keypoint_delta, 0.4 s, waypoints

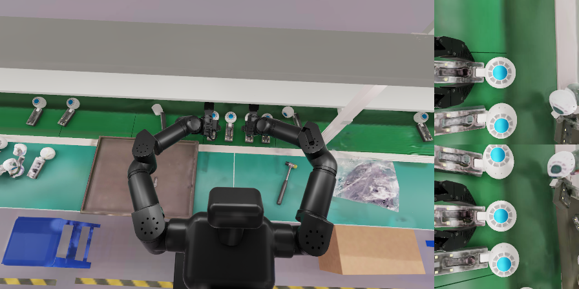R 195 1262 615, 3 94 34, 99 0 -10, 43. L -17 1263 625, 4 94 34, 99 -1 -10, 43. Camera 1276, 1 92 39, 100 -1 0

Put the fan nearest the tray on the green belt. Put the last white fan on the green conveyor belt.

R500501500486500501513500499 L500500500514500499486500501
